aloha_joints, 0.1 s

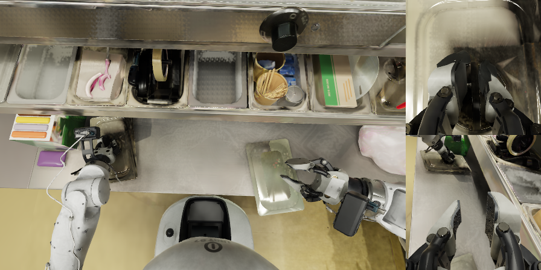R joints 17 20 -5 -137 -30 -46 -11, 282 -162 310, 30 95 -10, 88 -24 40, 28. L joints 107 -58 -100 -129 60 21 -54, 401 376 29, 76 13 -64, 16 -99 -1, 9. Camera 239 24 762, 26 1 -97, 3 -100 0
[1.860, -1.021, -1.750, -2.255, 1.045, 0.367, -0.939, 0.08, 0.294, 0.349, -0.084, -2.388, -0.528, -0.795, -0.195, 0.23]

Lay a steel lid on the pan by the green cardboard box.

[1.856, -1.020, -1.755, -2.255, 1.038, 0.367, -0.949, 0.00, 0.294, 0.349, -0.084, -2.388, -0.528, -0.795, -0.195, 0.23]
